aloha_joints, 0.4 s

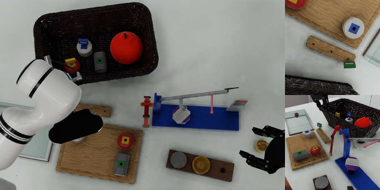R joints 75 92 -93 112 110 107 168, 249 -188 172, 39 66 -64, 86 -52 0, 51. L joints -36 -110 -80 -97 -19 103 -54, 387 222 134, 32 11 -94, -32 95 0, 35. Camera 93 41 1025, 29 0 -96, 1 -100 0
[-0.634, -1.918, -1.392, -1.696, -0.331, 1.796, -0.944, 0.56, 1.310, 1.605, -1.632, 1.949, 1.927, 1.867, 2.931, 0.82]

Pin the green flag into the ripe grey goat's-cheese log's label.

[-0.565, -1.948, -1.344, -1.743, -0.290, 1.798, -0.977, 0.58, 1.310, 1.605, -1.632, 1.949, 1.927, 1.867, 2.931, 0.83]
